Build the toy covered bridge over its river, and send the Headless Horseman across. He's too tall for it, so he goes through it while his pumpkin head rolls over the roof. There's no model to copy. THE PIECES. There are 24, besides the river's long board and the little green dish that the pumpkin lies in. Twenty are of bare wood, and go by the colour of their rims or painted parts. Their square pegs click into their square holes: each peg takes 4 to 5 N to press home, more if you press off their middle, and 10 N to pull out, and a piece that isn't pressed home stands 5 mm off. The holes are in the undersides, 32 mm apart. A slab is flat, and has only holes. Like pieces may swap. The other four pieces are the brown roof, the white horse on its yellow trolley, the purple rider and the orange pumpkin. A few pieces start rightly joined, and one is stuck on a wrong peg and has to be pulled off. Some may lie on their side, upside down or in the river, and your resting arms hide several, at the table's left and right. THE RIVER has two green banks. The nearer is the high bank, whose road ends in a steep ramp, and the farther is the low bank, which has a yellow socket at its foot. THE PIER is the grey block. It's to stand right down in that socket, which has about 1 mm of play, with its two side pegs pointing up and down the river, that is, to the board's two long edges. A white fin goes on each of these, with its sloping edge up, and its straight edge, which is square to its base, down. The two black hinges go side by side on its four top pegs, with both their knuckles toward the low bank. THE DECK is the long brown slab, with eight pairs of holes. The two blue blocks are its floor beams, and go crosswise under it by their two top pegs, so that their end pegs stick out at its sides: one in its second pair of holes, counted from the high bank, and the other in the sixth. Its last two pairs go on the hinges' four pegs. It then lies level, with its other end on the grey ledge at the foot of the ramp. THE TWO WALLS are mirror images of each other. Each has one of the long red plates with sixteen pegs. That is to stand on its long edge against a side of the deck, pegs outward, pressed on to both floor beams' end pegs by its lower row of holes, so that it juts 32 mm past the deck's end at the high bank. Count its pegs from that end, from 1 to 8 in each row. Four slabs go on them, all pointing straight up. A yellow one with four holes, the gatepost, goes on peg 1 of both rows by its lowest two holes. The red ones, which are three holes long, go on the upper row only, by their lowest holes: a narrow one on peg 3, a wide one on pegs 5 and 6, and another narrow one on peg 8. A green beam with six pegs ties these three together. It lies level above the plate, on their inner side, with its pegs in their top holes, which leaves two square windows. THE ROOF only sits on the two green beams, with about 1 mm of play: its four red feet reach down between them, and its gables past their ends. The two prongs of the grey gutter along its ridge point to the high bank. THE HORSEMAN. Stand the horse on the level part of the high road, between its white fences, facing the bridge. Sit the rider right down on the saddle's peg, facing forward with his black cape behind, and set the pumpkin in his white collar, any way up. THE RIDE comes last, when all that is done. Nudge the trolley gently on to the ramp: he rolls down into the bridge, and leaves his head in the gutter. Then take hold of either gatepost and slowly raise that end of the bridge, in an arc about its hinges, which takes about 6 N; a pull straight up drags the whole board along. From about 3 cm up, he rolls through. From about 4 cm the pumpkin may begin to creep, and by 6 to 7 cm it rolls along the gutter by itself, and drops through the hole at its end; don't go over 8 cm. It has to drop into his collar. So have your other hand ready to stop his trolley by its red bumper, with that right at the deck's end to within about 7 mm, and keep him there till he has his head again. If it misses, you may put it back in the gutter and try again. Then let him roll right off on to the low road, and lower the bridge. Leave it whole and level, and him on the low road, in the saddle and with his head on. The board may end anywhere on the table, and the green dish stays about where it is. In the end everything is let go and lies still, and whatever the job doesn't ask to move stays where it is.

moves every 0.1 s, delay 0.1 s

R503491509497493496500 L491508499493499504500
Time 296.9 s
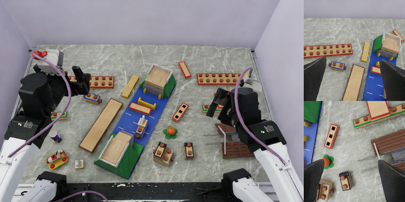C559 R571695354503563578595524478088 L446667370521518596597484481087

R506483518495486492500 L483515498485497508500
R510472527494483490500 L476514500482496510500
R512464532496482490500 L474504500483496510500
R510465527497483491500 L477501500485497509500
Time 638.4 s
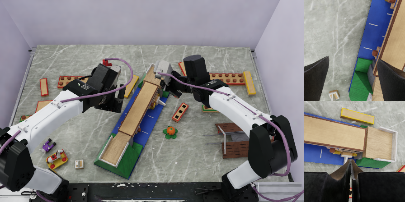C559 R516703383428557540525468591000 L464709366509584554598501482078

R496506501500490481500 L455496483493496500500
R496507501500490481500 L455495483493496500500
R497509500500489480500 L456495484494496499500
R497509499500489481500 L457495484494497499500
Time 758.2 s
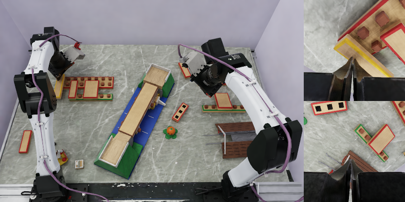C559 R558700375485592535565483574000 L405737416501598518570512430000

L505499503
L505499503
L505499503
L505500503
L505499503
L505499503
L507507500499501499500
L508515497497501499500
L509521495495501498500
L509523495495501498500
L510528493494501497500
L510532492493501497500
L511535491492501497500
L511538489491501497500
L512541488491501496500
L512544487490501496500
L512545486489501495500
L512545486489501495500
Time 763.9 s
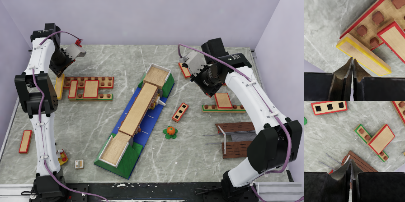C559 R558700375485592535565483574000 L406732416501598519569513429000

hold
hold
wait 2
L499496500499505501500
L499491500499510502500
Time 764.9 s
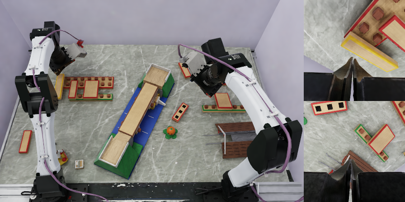C559 R558700375485592535565483574000 L406730418500598519554516418000

L502496507501528506500
L503496507501527506500
L503499504501520505500
L503502501500514503500
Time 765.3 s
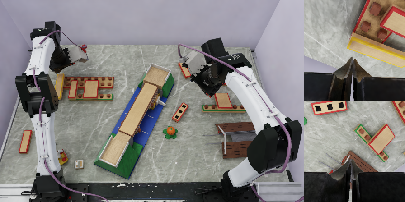C559 R558700375485592535565483574000 L406730420500598519532518407000

L503505499500509502500
L503503499500506502500
L503501500501504501500
L503497501502503501500
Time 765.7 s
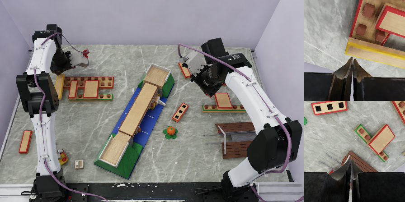C559 R558700375485592535565483574000 L406733419501599516525516405000

L502495501502502501500
L502494501
L502493501
L502493501
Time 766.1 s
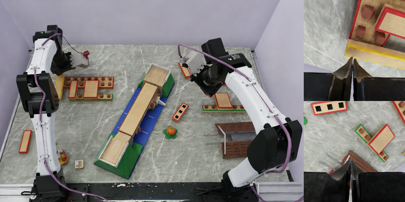C559 R558700375485592535565483574000 L406734419501599516524516404000

L502493500
L501492500
L500490501
L499488502503500501500
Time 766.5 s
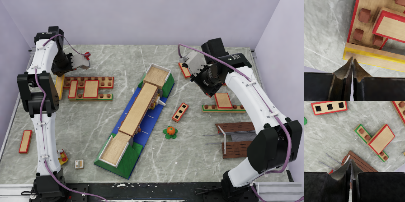C559 R558700375485592535565483574000 L407735419501599516524515404000

L499490502
L499495501
hold
L500504499
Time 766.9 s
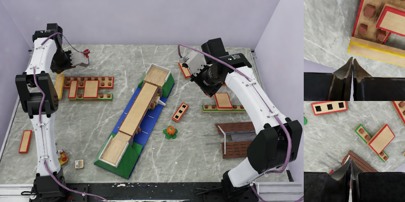C559 R558700375485592535565483574000 L407731420500598519523518405000

L500504499
L500504499
L500504499
L500504499
L500504499
L500504499
L500504499
L500504499
L500504499
L500504499
L500504499
L500504499
L499511499
L497518499499499499500
L497520499
L497515502
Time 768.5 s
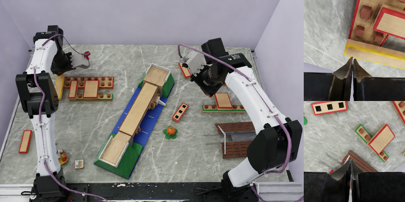C559 R558700375485592535565483574000 L407735418500599516523516404000

L499520498498499498500
L501526491494499497500
L504534484490499495500
L506544478486499494500
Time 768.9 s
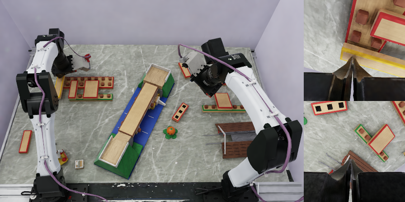C559 R558700375485592535565483574000 L407737418500599516523516404000

L506544478486499494500
L506543478487498494500
L506543479487498494500
L505543479487498494500
L503532485491499495500
L501521492495499497500
L499511499499499498500
L496500505502499500500
L496492505
L496483505
L497484504
L497488502
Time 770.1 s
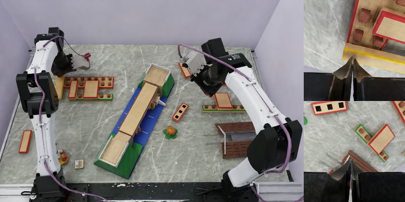C559 R558700375485592535565483574000 L407734420500598519523518404000

L497497498
L497499498
L497499500
L497499501
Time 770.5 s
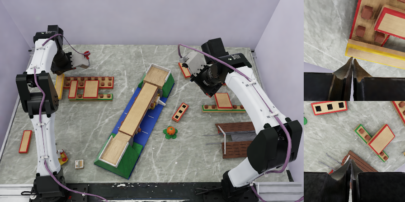C559 R558700375485592535565483574000 L407733419500598517523517404000

L497499501
L497500500
L498501500
hold
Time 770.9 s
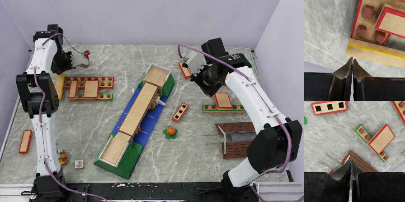C559 R558700375485592535565483574000 L407733420500598518523517404000

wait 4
L502499500
L504499500
L503502500
L502505500
L501508500
L501510500
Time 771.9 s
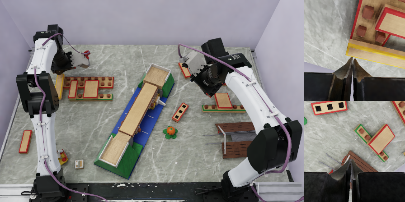C559 R558700375485592535565483574000 L407733420500598518523517404000

L501512499
L501512500
L501509500
L500506501
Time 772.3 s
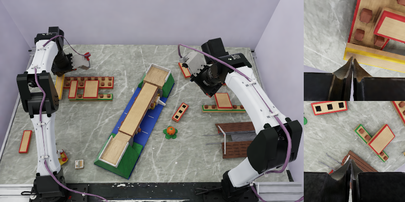C559 R558700375485592535565483574000 L407736419500599517523516404000

L500504501
L501502501
L501502500
L501502500
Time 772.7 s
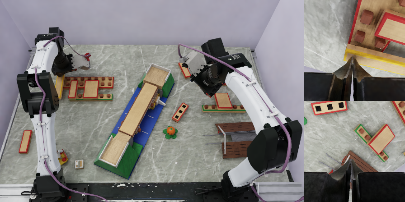C559 R558700375485592535565483574000 L407737420500599517523517404000

L501502499
hold
hold
hold
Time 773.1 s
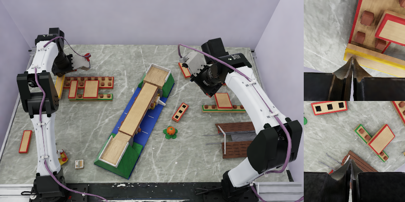C559 R558700375485592535565483574000 L407737420500598518523517404000

L502507495498500499500
L503515492496500498500
L504521490494500497500
L504523490494500497500
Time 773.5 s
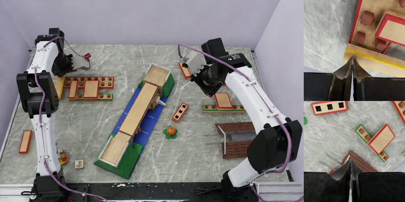C559 R558700375485592535565483574000 L407737420500598518523518404000

L505527488492500497500
L506530486492500497500
L506534485490500496500
L507537483490500496500
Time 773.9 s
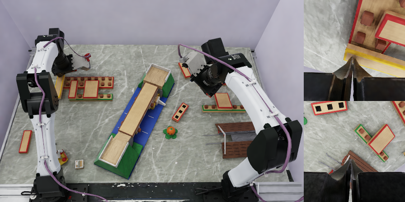C559 R558700375485592535565483574000 L407737420500598519523518405000

L507540482488500496500
L508543480487500495500
L508544480487500495500
L508544480487500495500
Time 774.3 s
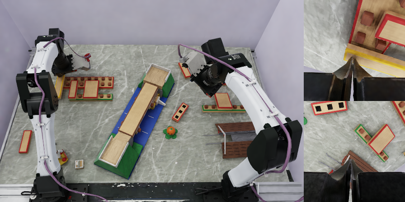C559 R558700375485592535565483574000 L407737420500598519523518405000

L508545480487500495500
L508545480487500495500
L508545480487500495500
L508545480487500495500
L508545480487500495500
L508546480487500495500
L508546480487500495500
L508546480487500495500
L508546480487500495500
L508546480487500495500
L508546480487500495500
L508546480487500495500
L508546480487500495500
L508546480487500495500
L508546480487500495500
L508546480487500495500
L508545480487500495500
L500500500500500500500
hold
L500501499
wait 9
L501496499
L501491499
L501486499
L501481499
L501483500
L501488499
L501494498
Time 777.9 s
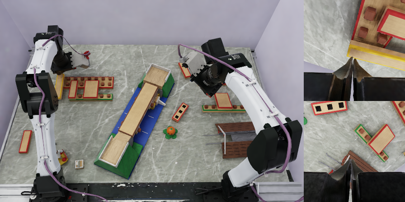C559 R558700375485592535565483574000 L406733420500598520523519405000

L501497497
L501496499
L501496500
L501497500
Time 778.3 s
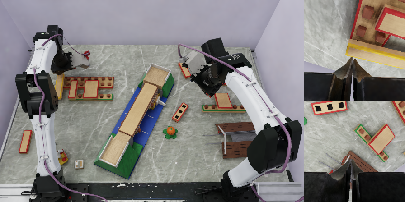C559 R558700375485592535565483574000 L407732420500598519523518405000

hold
L501502499
L501502500
hold
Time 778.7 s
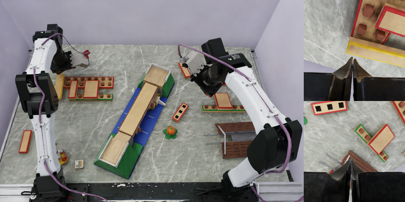C559 R558700375485592535565483574000 L407732419500598518524518404000

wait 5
L500499500
hold
hold
hold
hold
L499503500
L498505501
L497508501
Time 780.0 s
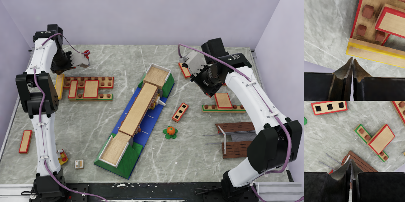C559 R558700375485592535565483574000 L407732420500598518524518405000

L497508500
L497511499
L497512499
L497511499
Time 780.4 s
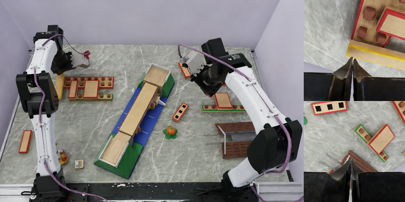C559 R558700375485592535565483574000 L407734420500598519524518405000

L497508500
L497505500
L497504500
L497504499
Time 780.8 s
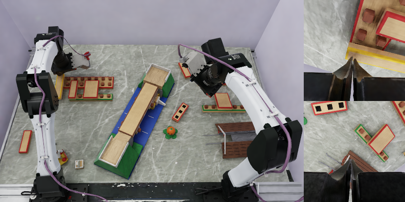C559 R558700375485592535565483574000 L407735420500598519524518405000

L497504499
L497503499
L498502499
hold
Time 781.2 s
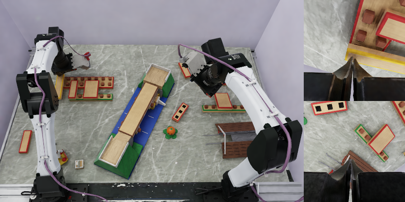C559 R558700375485592535565483574000 L407736420500598519524518405000

hold
hold
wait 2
L501506496498500499500
L503515493496500498500
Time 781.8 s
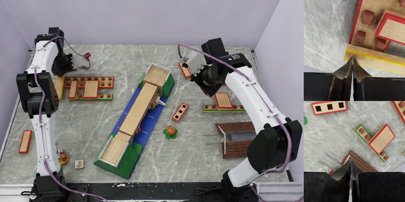C559 R558700375485592535565483574000 L407736420500598518524518404000

L503523491495500498500
L503523493495500498500
L504528491494500498500
L505533489492500497500
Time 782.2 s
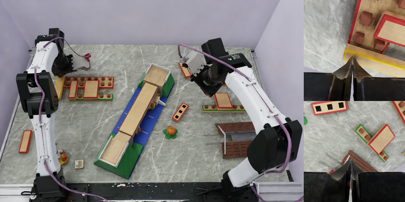C559 R558700375485592535565483574000 L407737419501598518524517404000

L505537488491500497500
L505541487490500497500
L506544485490500496500
L506548484489500496500
L506550483488500496500
L506551484488500496500
L506551484488500496500
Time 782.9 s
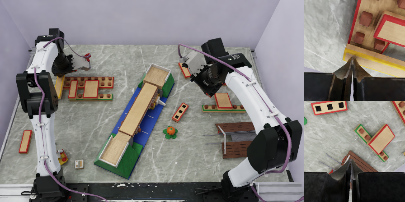C559 R558700375485592535565483574000 L407737419501598519524518404000

L506552484488500496500
L506553484488500496500
L506554484488500496500
L506555484488500496500
L506555484488500496500
L505556484488500496500
L505556484488500496500
L506556484488500496500
L506556484488500496500
L506557484488500496500
L506557484488500496500
L506556484488500496500
L506555484488500496500
L505556484488500496500
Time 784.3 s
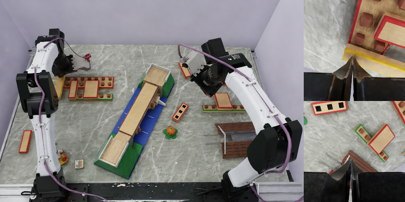C559 R558700375485592535565483574000 L407738420501598519524518405000

L505556484488500496500
L506557484488500496500
L506557484488500496500
L506557484488500496500
L505556484488500496500
L506555484488500496500
L500500500500500500500
hold
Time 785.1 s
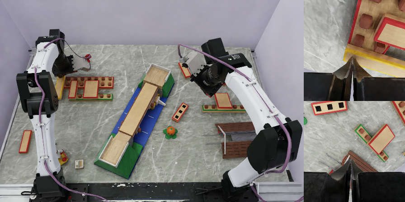C559 R558700375485592535565483574000 L407738420501598519523518404000

L500501499
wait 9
L499495499
L498489499
L498482499
L498477500500499500500
L498481500
L499490497
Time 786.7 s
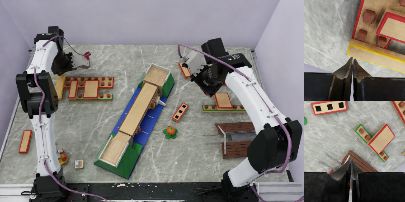C559 R558700375485592535565483574000 L407733421500598520523520405000

L499497496
L499498496
L498498498
L498498499
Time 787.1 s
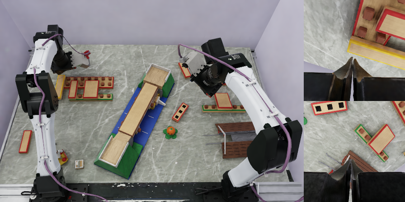C559 R558700375485592535565483574000 L407733420501598519523518404000

L498498500
hold
L499502499
L499502499
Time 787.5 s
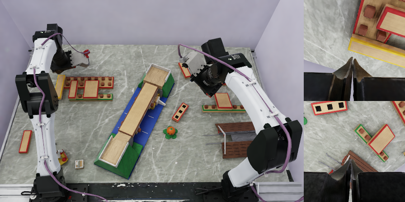C559 R558700375485592535565483574000 L407732420501598519523518404000

hold
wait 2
L498495495501495499500
L496490491502491498500
L492491480503484496500
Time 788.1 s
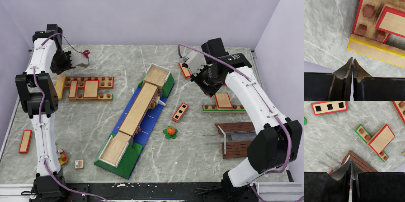C559 R558700375485592535565483574000 L406733419501598517526516405000

L490487471505479495500
L488478466508476495540
L487471469511475496540
L491473481512480497540
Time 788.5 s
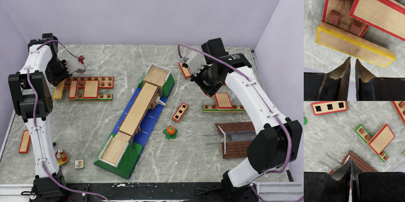C559 R558700375485592535565483574000 L402735405502599513546511412037

L492481479510480496520
L492487475508480496515
L493490475506483496507
L491487472507481496500
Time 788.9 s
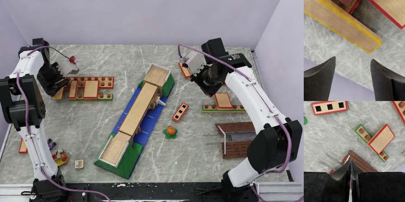C559 R558700375485592535565483574000 L399735394502599515562510422056

L490485472508480496500
L493486475507483497500
L492486473507482497500
L491488472507481497500
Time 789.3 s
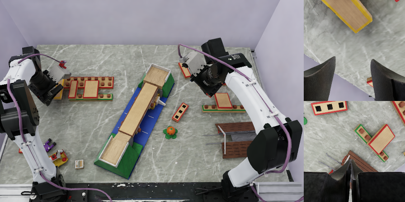C559 R558700375485592535565483574000 L395734384502599517575509435056

L494491473506483497500
L491490471506482496500
L490490471507481496500
L493492474506484497500
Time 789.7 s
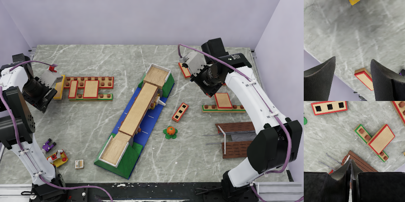C559 R558700375485592535565483574000 L392734373503598518586506450056

L492492470506482497500
L492492470506482497500
L494494473506484497500
L493493470506483497500
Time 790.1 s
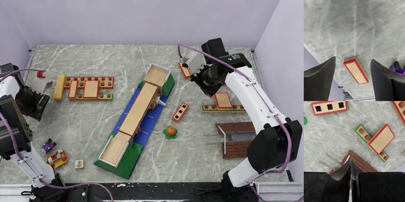C559 R558700375485592535565483574000 L389733361503598519594503467056

L491494469506482497500
L494495473505485497500
L492495474505485498500
L493496479506486499500
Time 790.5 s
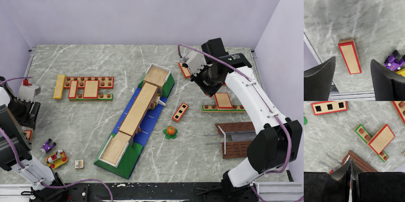C559 R558700375485592535565483574000 L385733351503598521599501484056

L495497478505487499500
L495496482505489499500
L496499488505492500500
L499503492504495500500
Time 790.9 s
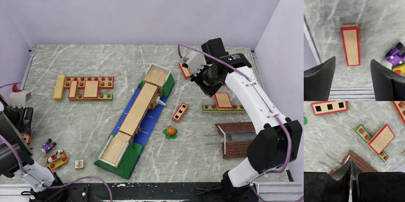C559 R558700375485592535565483574000 L383733344502597523600499496056

L501505493503496500500
L500504495504497501500
L499503496504497501500
L499503496504497501500
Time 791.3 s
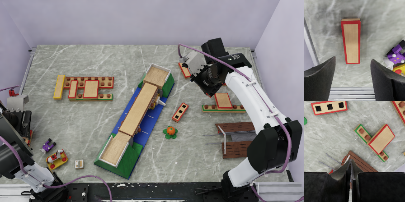C559 R558700375485592535565483574000 L383735341503597522600497500056

L499502497504497501500
L499501499504498502500
L500499501504499502500
L500498502504499502500
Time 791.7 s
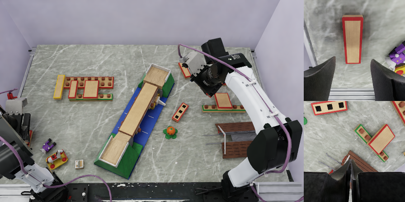C559 R558700375485592535565483574000 L382737340503597522600496502056

L500497502504499502500
L501497502503499502500
L501497502503500502500
L501497502503500502500
